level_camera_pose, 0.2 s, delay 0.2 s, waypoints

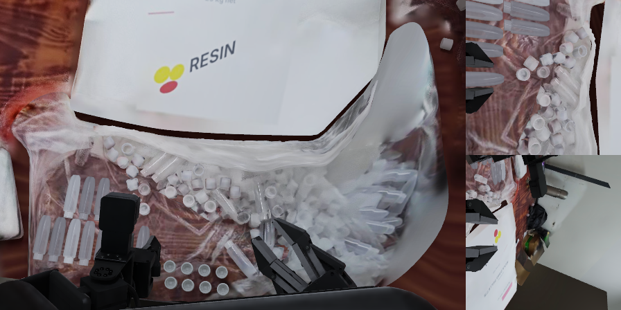R 50 720 82, -63 1 77, 73 -34 60, 29. L -147 895 90, 6 88 46, 99 -1 -12, 27. Camera 915, 0 97 26, 100 0 0
R512680270437501577573466560029 L463724272506588546599499488027

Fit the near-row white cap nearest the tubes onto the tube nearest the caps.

R512680270437501577573466560030 L462709265506589546599499488027
